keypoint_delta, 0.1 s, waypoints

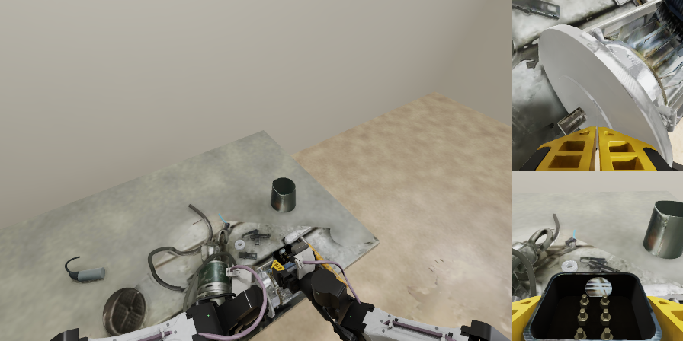R 103 711 327, -48 30 83, 86 -1 50, 67. L 15 763 238, 39 73 56, 90 -42 -8, 0. Camera 874, 1 72 69, 100 -2 0

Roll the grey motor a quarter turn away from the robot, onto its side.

R465475540501545467486552473 L497471524514494495515496497
